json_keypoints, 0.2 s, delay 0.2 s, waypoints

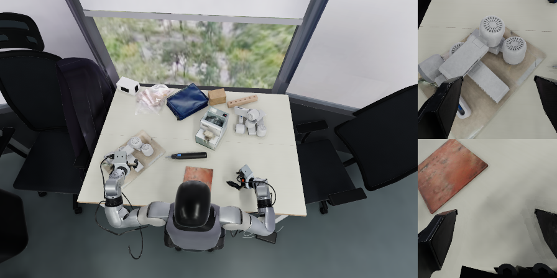R 238 -171 52, 38 72 -58, 73 -62 -30, 80. L 254 342 163, 78 7 -62, 8 -100 -1, 70. Camera -177 -44 1176, 49 1 -87, 6 -100 2
{"right": {"points": [192.4, -257.7, 122.0, 201.7, -140.3, 67.1, 274.1, -202.3, 37.6]}, "left": {"points": [159.8, 333.7, 236.9, 257.4, 296.7, 162.3, 250.1, 386.9, 162.9]}}

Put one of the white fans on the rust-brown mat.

{"left": {"points": [166.1, 338.6, 234.8, 262.2, 304.0, 157.3, 252.8, 393.7, 158.1]}}
